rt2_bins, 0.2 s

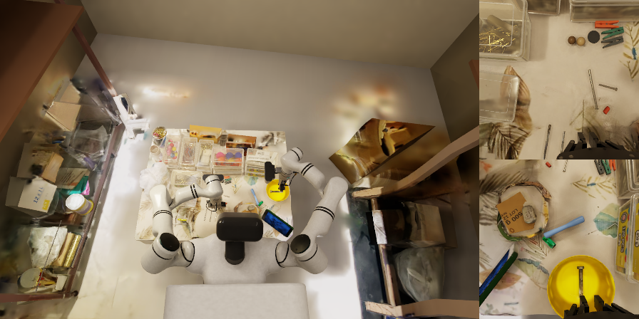R 378 -230 102, 0 0 -100, 100 0 0, 17. L 276 92 40, 0 1 -100, 2 -100 -1, 13. Camera -122 6 1365, 46 -2 -89, 0 -100 2

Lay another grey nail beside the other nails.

0 128 128 128 128 128 128 184 138 124 127 127 128 137 202
